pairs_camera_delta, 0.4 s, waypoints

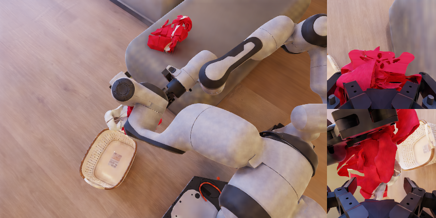R -43 4 864, -73 69 5, 25 19 95, 84. L -120 -51 923, -1 1 100, 75 -66 2, 10. Camera 1200, 0 -41 -91

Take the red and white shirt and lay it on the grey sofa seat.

R: position x=-17 y=+9 z=+1 rotation rx=-1.6 ry=+0.0 rz=+0.7 grip=-4 | L: grip=-9
